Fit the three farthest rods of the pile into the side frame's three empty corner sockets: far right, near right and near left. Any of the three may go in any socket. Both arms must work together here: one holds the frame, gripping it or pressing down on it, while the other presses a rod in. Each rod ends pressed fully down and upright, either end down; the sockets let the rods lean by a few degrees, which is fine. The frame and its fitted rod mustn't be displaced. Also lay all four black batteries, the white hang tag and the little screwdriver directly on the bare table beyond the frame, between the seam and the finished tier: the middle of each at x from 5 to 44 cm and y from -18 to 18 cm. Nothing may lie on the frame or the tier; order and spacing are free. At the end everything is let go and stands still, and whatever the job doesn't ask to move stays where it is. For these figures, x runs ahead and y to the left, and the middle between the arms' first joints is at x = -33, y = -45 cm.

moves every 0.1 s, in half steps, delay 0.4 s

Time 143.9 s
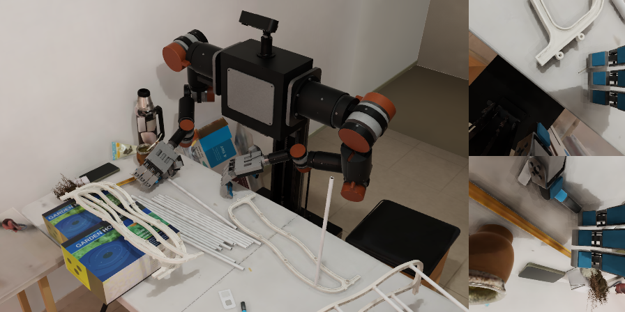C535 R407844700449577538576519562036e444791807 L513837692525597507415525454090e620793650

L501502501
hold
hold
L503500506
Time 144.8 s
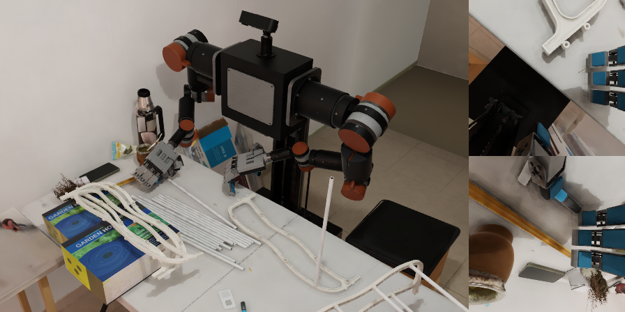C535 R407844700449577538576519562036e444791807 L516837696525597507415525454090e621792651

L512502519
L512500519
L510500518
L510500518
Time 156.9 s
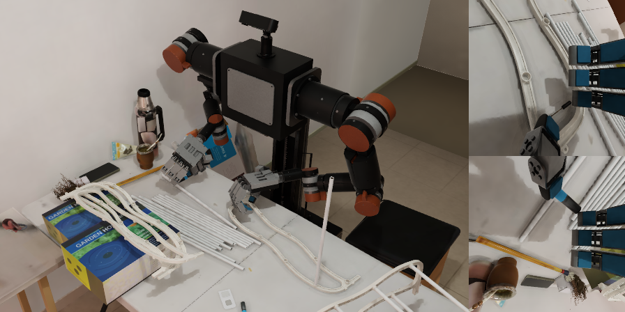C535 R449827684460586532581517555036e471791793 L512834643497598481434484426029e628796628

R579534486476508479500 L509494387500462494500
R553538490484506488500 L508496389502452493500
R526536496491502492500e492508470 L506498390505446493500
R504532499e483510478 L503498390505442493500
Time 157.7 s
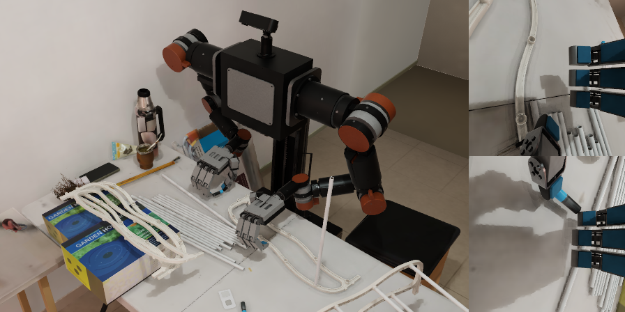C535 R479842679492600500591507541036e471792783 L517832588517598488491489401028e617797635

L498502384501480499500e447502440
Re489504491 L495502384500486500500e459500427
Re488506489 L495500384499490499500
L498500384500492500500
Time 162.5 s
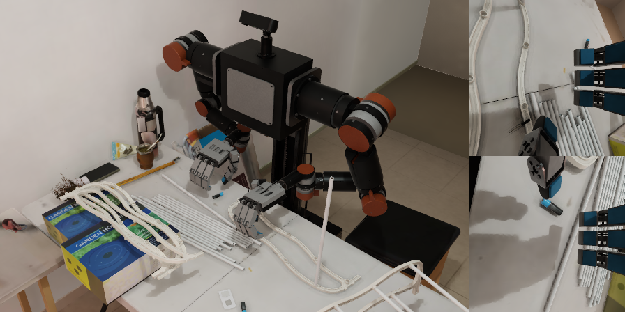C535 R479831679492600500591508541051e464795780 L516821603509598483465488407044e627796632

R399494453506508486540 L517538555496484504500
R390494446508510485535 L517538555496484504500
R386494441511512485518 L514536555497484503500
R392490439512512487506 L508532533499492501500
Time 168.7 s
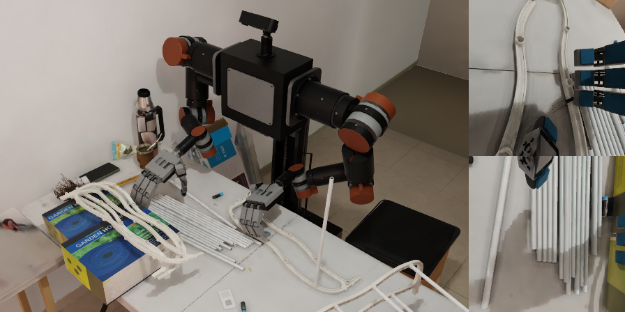C535 R432829655514598516595482525139e445797760 L521839621520595477480481404044e620794647

hold
hold
hold
L502502496493504501489
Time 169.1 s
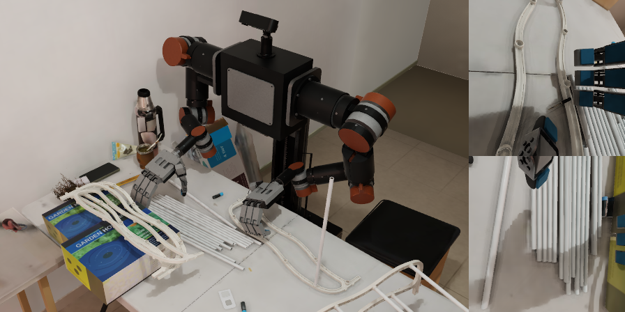C535 R432829655514598516595482525139e445797760 L521837621520595477480481404044e620794648

L502504490486508502489
L501506489484510503500
L501506489484512503500
L502508493490508501500
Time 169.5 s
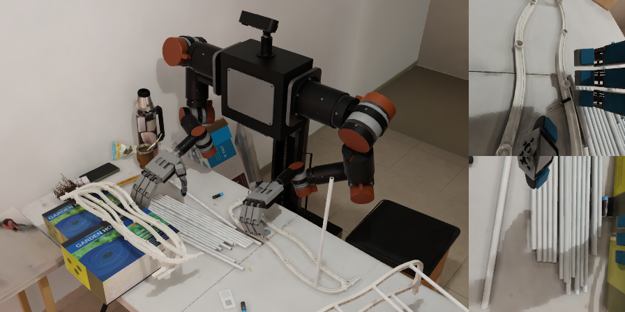C535 R432829655514598516595482525139e445797760 L521837620519595475479479405034e621794646

L502512496
L500510497
L499506499
L500504500
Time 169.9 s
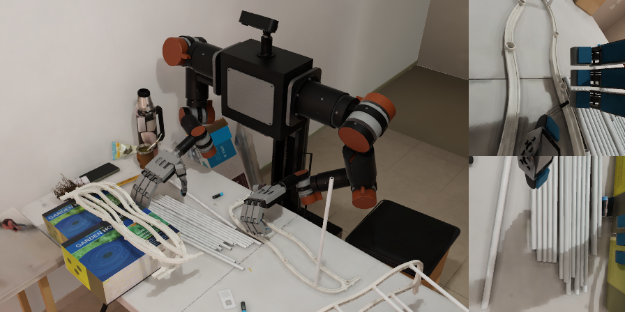C535 R432829655514598516595482525139e445797760 L521839619515592464472469409031e622796641

L500504500
L499504499
L499504499
hold
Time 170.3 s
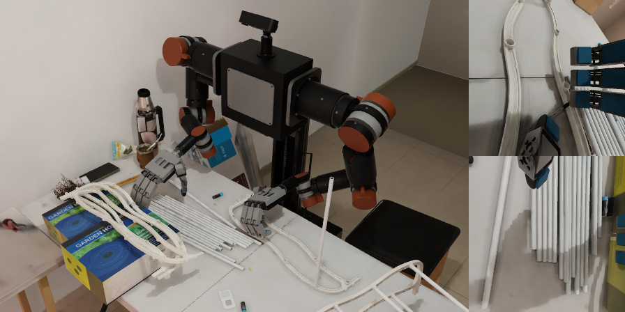C535 R432829655514598516595482525139e445797760 L521841618515592464472469409031e622796640

hold
hold
hold
L500500497497500503500
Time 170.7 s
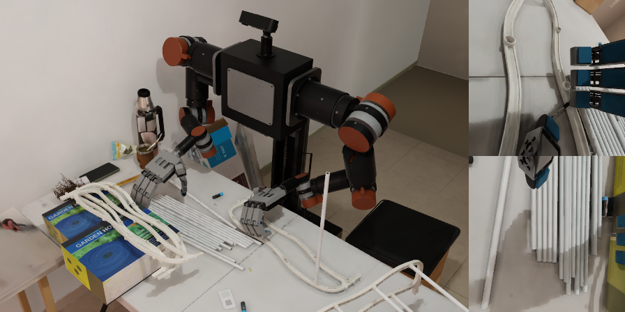C535 R432829655514598516595482525139e445797760 L521841618515592464472469409031e621796640

L499500496
L497500497
L497500497496500501500
hold
hold
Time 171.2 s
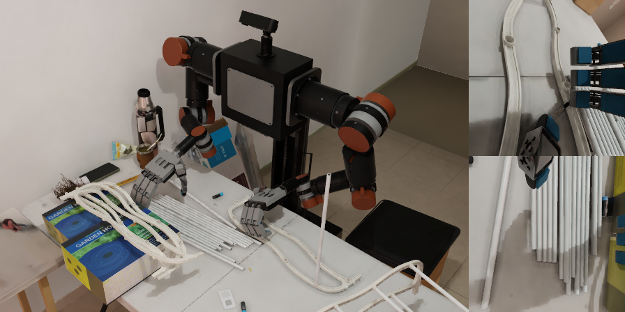C535 R432829655514598516595482525139e445797760 L521841618514592463472468409031e621796640

hold
hold
L500500500500500500495
L500500500500500500495
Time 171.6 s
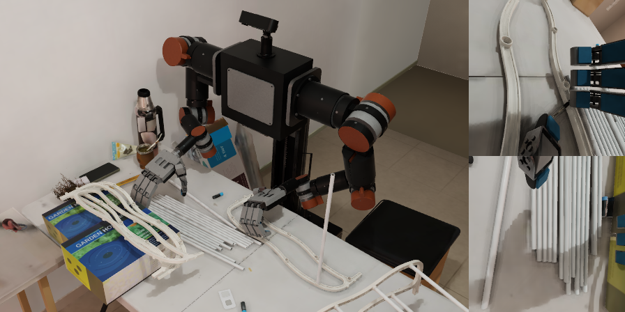C535 R432829655514598516595482525139e445797760 L521841618514591462472466410031e621796640

hold
hold
hold
hold
hold
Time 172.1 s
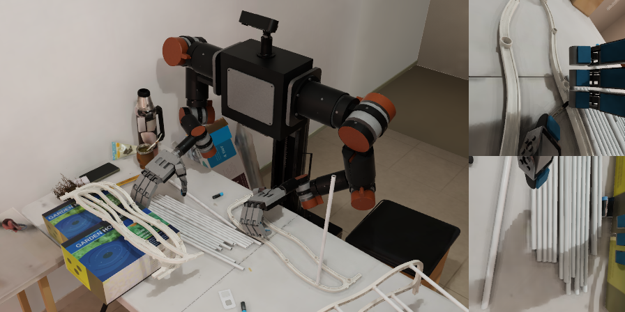C535 R432829655514598516595482525139e445797760 L521842618514591462472467410027e621796640

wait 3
L500498497497500503500
L500498497493500504500
L499498499490500504500
L499498499490500504500
L497500497
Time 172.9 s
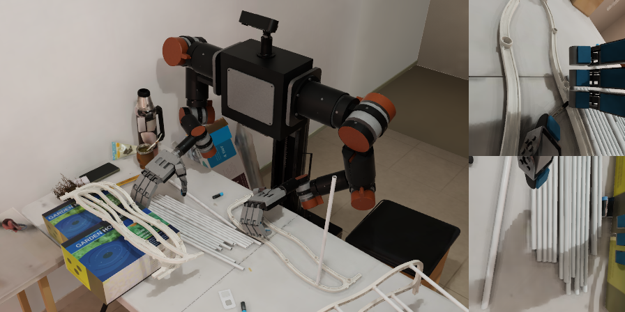C535 R432829655514598516595482525140e445797760 L521841617513591461473465410027e620796640

L497500497
L499500496
L499500496
hold
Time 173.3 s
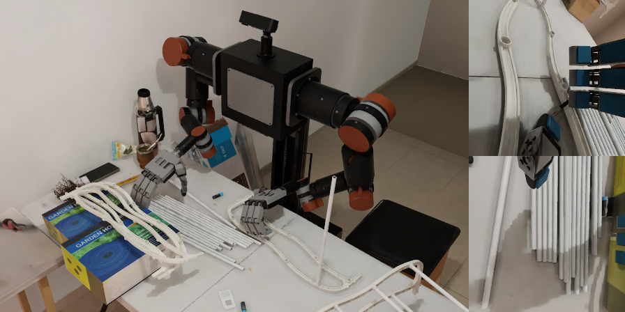C535 R432829655514598516595482525140e445797760 L521841617511589455474459413027e619796639

hold
hold
hold
L499500499497500503500
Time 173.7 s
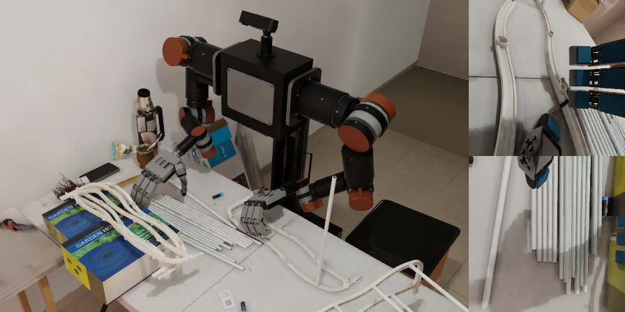C535 R432829655514598516595482525140e445797760 L520841616511589455474459413027e618797639

L499498499493500504500
L499498496491500502500
L497498494493500504500
L497498494
L497500494
L497500497
hold
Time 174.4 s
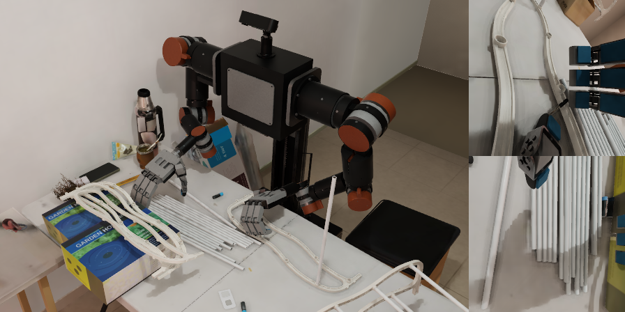C535 R432829655514598516595482525140e445797760 L520841615509586450475454415027e617797639

L501500504
L504500507
L503498506503500500500
L501496504506500497500
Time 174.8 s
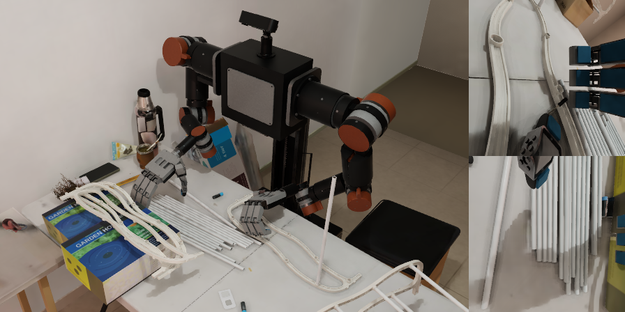C535 R432829655514598516595482525140e445797760 L520841615509586450475454415027e617797638

L500496503
hold
hold
hold
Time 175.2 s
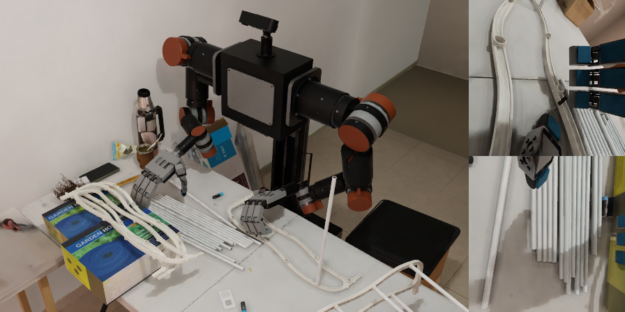C535 R432829655514598516595482525140e445797760 L520840616510587452474456414027e617797639

L507500493511496506518
L512498487522492513518
L509504492523498514507
L503510497522504515500
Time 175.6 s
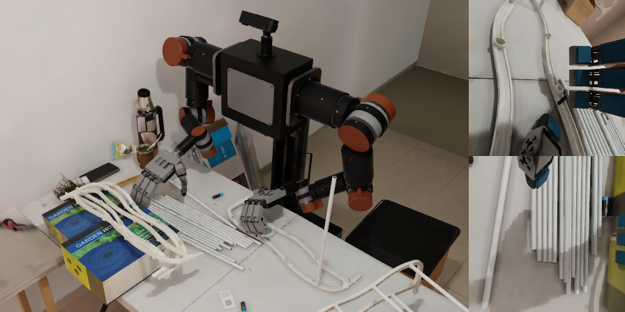C535 R432829655514598516595482525140e445797760 L520840616509589454475458413031e619797638

L502506493512504508500
L502500490504502502500
L500500492
L499500493
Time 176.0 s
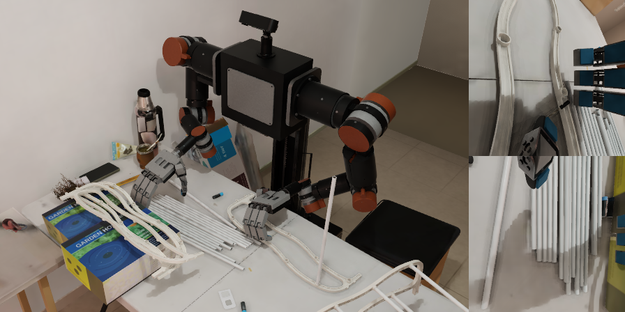C535 R433829655514598516595482525140e445797760 L522841614500595470480471407042e622797636

L499500493
L500500494
hold
L500500497
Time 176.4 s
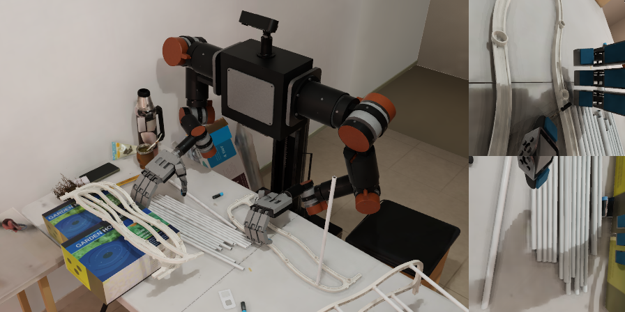C535 R432829655514598516595482525140e445797760 L522841613500596472479472406042e624797634

L501500501
L502500509
L502500509501500499500
L501498507503500497500
hold
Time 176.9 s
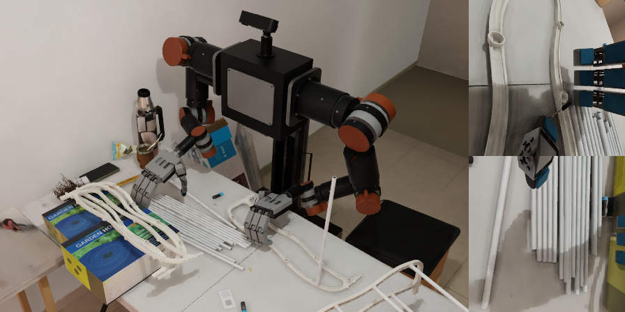C535 R432829655514598516595482525140e445797760 L522841612500596471479472406042e624797634

hold
hold
hold
L503502497497494503500
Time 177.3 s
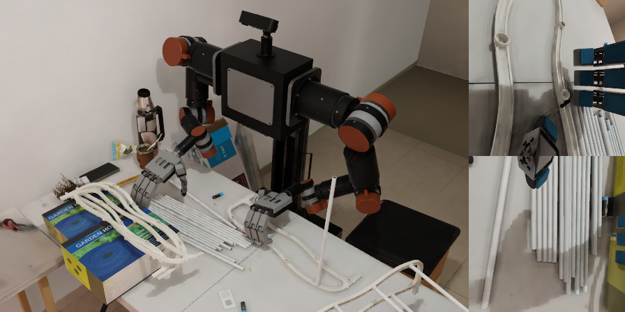C535 R432829655514598516595482525140e445797760 L522841614501596472479473406042e624796635

L506502497496490504500
L503502500496496504500
L500502500
L500502494
L499500493
L498500491
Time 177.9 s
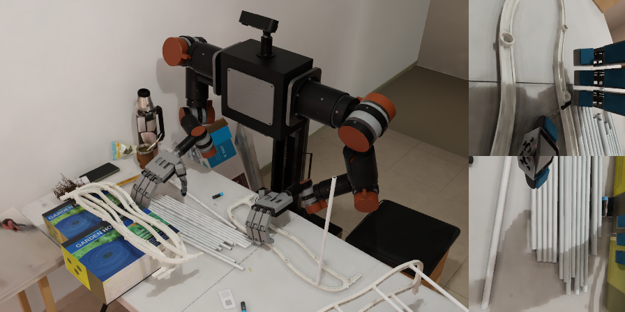C535 R432829655514598516595482525140e445797760 L523841613499595470484470406042e623796636

L498500491
L500500492
L500500492
L499500493
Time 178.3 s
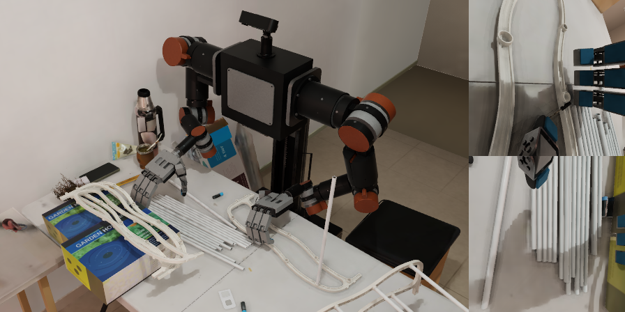C535 R432829655514598516595482525140e445797760 L523841612499595470483470406042e623797636

L499500493
L500502494
L500502494
L499498496
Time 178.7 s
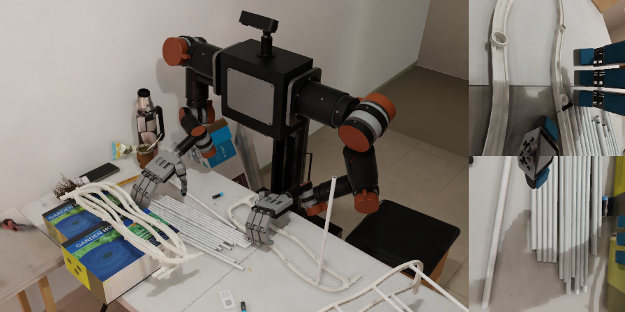C535 R432829655514598516595482525140e445797760 L522841611499595470483470406042e623797635

L500496497503500497500
L500496500507498493500
L501494501509498492500
L500494503510500493500
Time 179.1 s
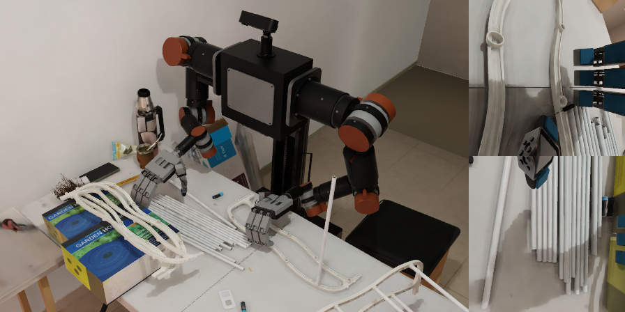C535 R432829655514598516595482525140e445797760 L522841610499595470483471406042e623797635

L500496503510500493500
L503500506
L502502509499500501500
L503504506496500504500
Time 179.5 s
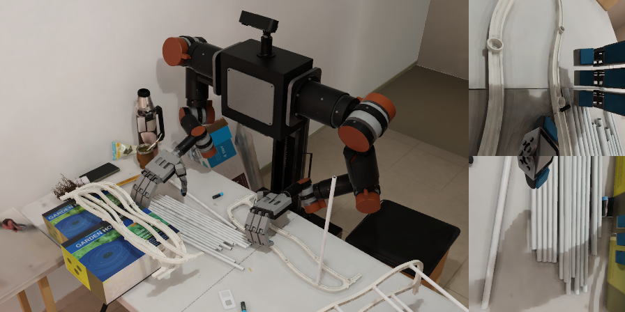C535 R432829655514598516595482525140e445797760 L522840610505597477482478404043e624796636

L503506503496500504500
hold
hold
hold
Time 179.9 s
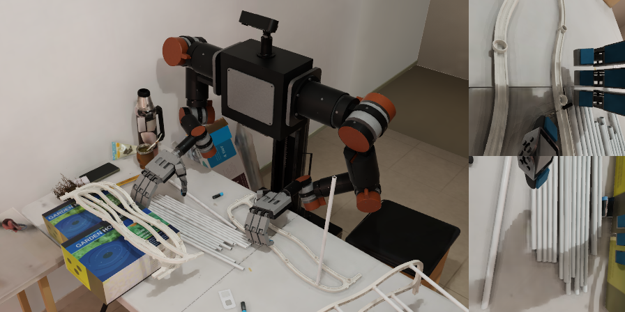C535 R432829655514598516595482525140e445797760 L523841611504597476483477404043e625796636

hold
L501498499504508502500
L501494499508514503500
L500494494507518505500
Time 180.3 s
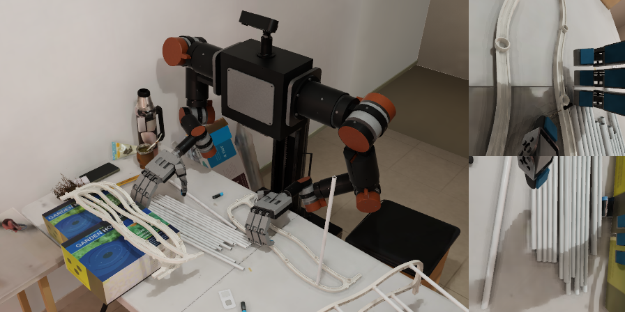C535 R433829655514598516595482525140e445797760 L523841612503597477481478404043e626796634

L498494491505520506500
L498496491500512506500
L498498491
L499502496493500504500
L499504499488500508500
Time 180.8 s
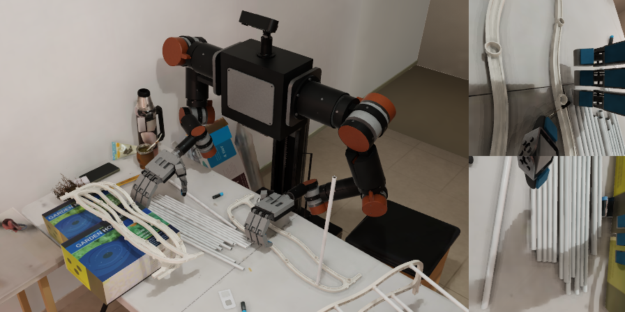C535 R432829655514598516595482525140e445797760 L523840611497598481470481406043e630796627

L499506499487500506500
L500506500488500505500
L500504500491500502500
L500504497493498501500
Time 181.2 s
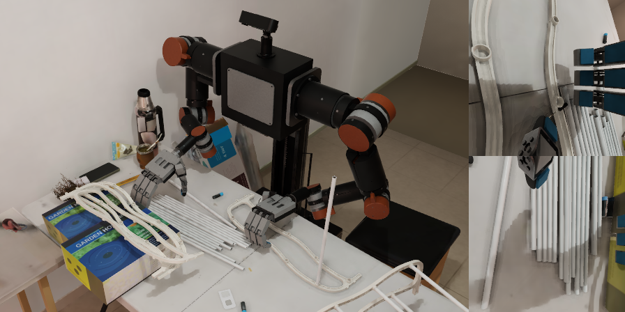C535 R433829655514598516595482525140e445797760 L522840610492597475470474408043e630796624

L499502496
L500500500500500500500
L500500500500500500500
L501506504
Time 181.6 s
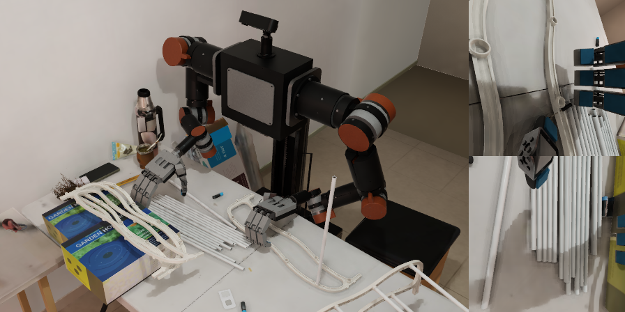C535 R432829655514598516595482525140e445797760 L522840610491595470471468410043e628796625

L504500507
L506506516
L504502510
hold
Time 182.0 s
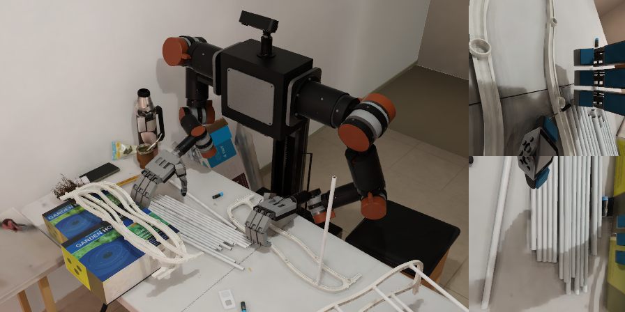C535 R432829655514598516595482525140e445797760 L523840610491595469471468410043e628796626

hold
hold
L500502500499508496500
L497504500498514491500
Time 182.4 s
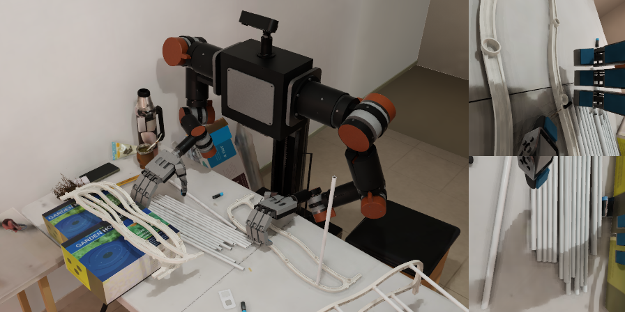C535 R432829655514598516595482525140e445797760 L523841612491595469471468410043e629796626

L497502497499510493500
L497502494499504493500
L497502494
L499500493
L500500494
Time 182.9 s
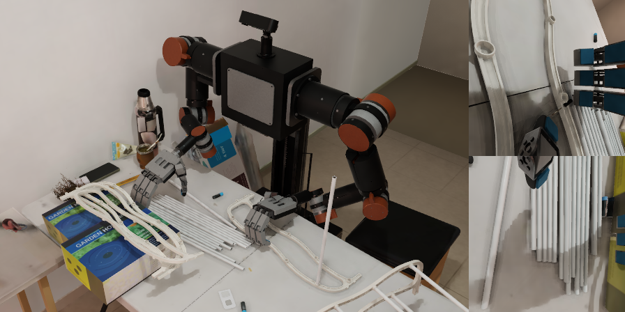C535 R432829655514598516595482525140e445797760 L523841612492595470464469412042e630796623

L499502496
L499502496
hold
L500502500503500503500
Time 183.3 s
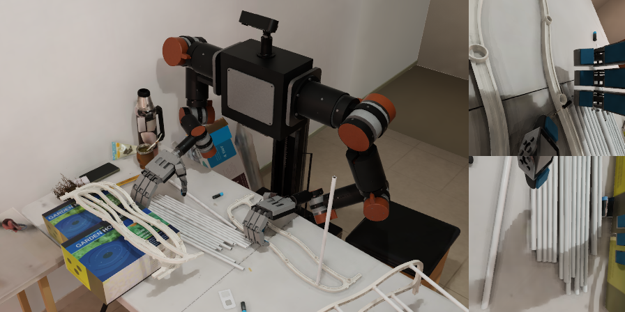C535 R432829655514598516595482525140e445797760 L522841611494595469463469412043e630796622

L501502501508502503500
hold
L500500500500500500500
hold
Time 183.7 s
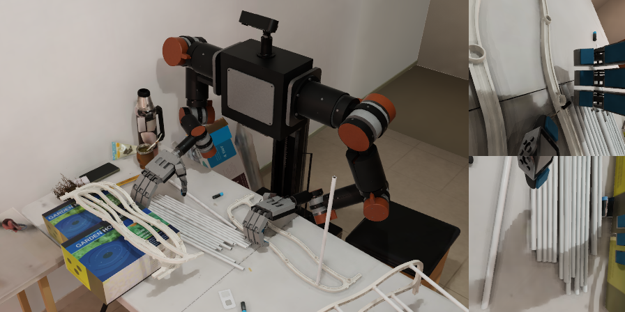C535 R432829655514598516595482525140e445797760 L522841611493595470463470412042e630796621

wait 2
L503498497500500497500
L506498497499498493500
L506500497
L503500497501502501500
L500500494
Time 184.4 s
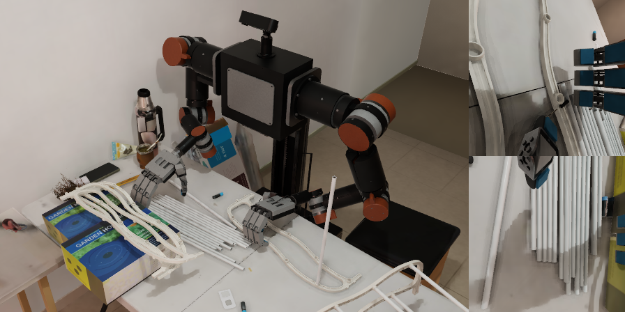C535 R432829655514598516595482525140e445797760 L522840611494595470463470412043e630796621

L497500494
L496500496499500501500
L496502496
L497502494499500501500
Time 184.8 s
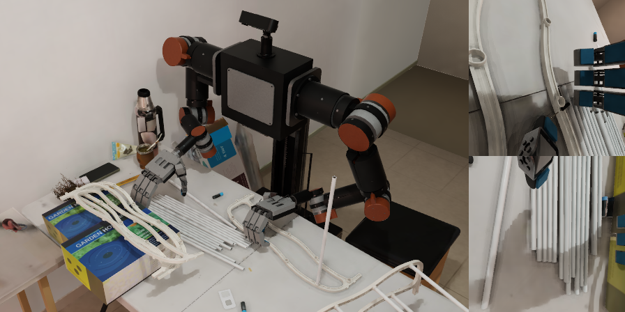C535 R432829655514598516595482525140e445797760 L522840610495595470463470412043e631796621

L497500494
L500500500
L500500500500500500500
L504504507
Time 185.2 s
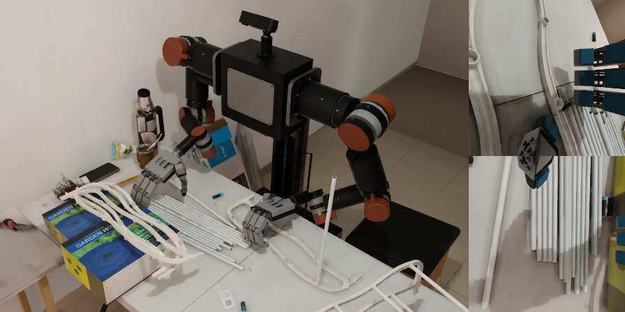C535 R432829655514598516595482525140e445797760 L522841609494595469463469412043e630796620

L504500507
hold
hold
hold
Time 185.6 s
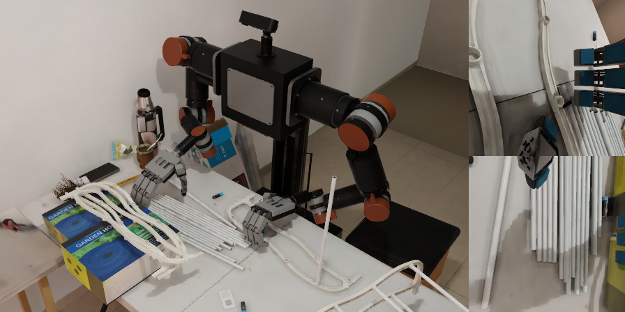C535 R433829655514598516595482525140e445797760 L522841610494595470463470412043e631796621

L499502499507500505500
L497502497514502509500
L497502494512502508500
L497504494511502506500
L497504497507502505500
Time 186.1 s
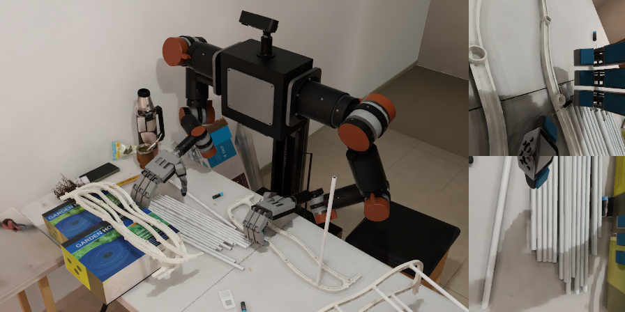C535 R433829655514598516595482525140e445797760 L522841611491596474463473411043e631796620

L500500500500500500500
hold
hold
hold
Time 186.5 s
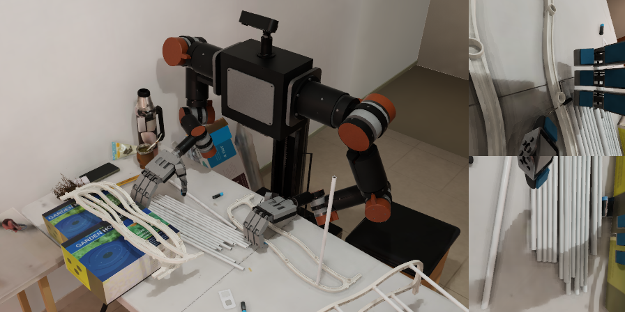C535 R433829655514598516595482525140e445797760 L522841611488597479463476410043e631795619

hold
L500500497501500501500
L499500493503502503500
L498500491
L500500500500500500500
L500500500500500500500
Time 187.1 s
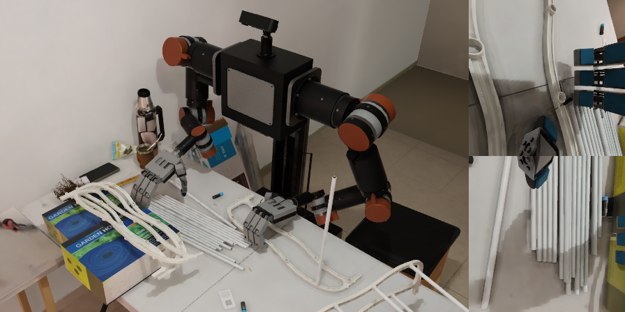C535 R433829655514598516595482525140e445797760 L522841611487597479463476410043e631795619

L502500509
L504500510
hold
hold
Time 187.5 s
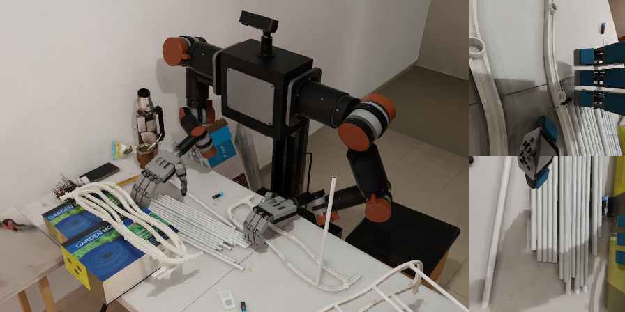C535 R433829655514598516595482525140e445797760 L521841611487597480463477410043e632795619

hold
hold
hold
hold
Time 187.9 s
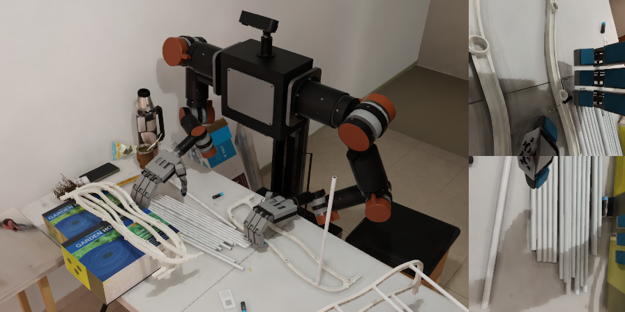C535 R433829655514598516595482525140e445797760 L522841612487597480463477410043e632795619

hold
L499494499
L497488497
L497488497
L499490499
L500496500
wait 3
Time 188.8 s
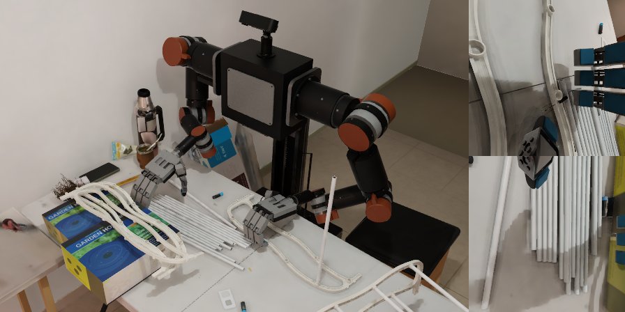C535 R433829655514598516595482525140e445797760 L521839612487597480463477410043e632795619

L497496503501500501500e503500506
L487484509503500506500e506500524
L479472513502502511500e510500547
L481472509499502511500e513498563
L490484501497498505500e514494573
L502500493496498498500e514490576
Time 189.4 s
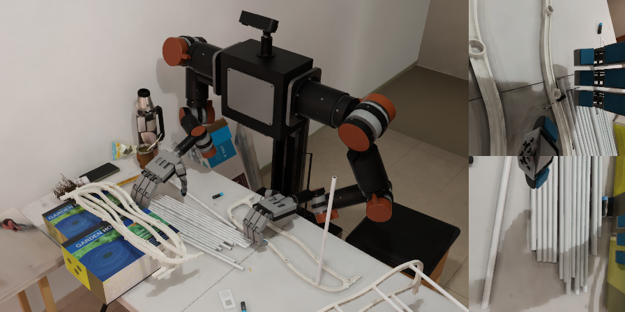C535 R433829655514598516595482525140e445797760 L520837613485597481463477410043e633795623

L514516485495498491500e514486573
L525528480494496487500e512484564
L531532483494496487500e510486547
L522522488496498490500e506490527
